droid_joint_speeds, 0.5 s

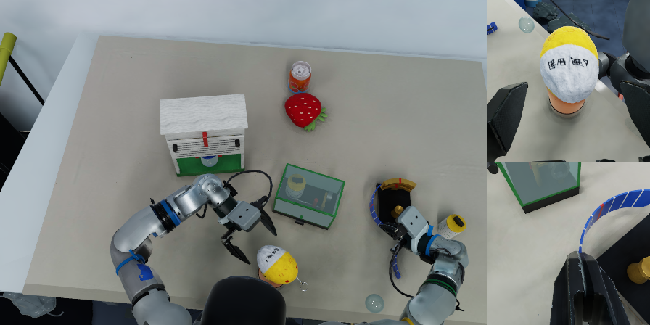R joints -49 -73 61 54 65 -13 74, 301 -313 62, 51 61 -61, 77 -64 0, 2. L joints -71 57 -59 2 -49 6 -80, 207 -11 154, -55 -68 -49, -78 62 2, 81. Camera -34 12 1058, 44 3 -90, 7 -100 1

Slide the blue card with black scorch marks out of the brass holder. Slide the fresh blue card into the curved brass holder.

[0.00, -0.01, 0.01, -0.02, 0.01, 0.00, -0.01, 1.00, -0.01, 0.01, -0.03, 0.00, -0.01, -0.01, 0.01, 0.00]
